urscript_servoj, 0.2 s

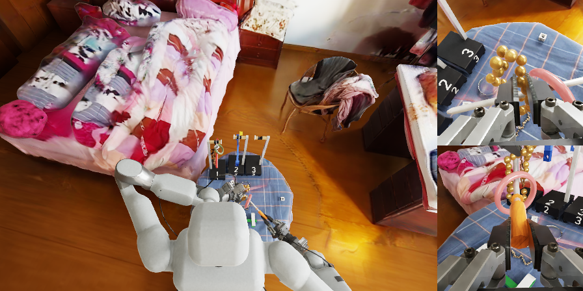R joints 31 -44 -120 124 41 31 -28, 230 -224 233, 73 63 -25, 64 -76 -5, 18. L joints -34 -60 81 -131 -108 18 -42, 349 -127 276, 39 -59 -71, -86 -51 -5, 8. Camera -100 -13 1442, 53 2 -84, 2 -100 -1
servoj([0.5399, -0.7626, -2.0936, 2.1724, 0.7233, 0.5444, -0.4931]) # right
rq_move(209) # right
servoj([-0.6016, -1.0424, 1.4148, -2.2943, -1.8785, 0.3132, -0.7374]) # left
rq_move(234) # left

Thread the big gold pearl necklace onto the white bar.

rq_move(255) # right
servoj([-0.5817, -1.0522, 1.4319, -2.2946, -1.8583, 0.3001, -0.7469]) # left
rq_move(255) # left
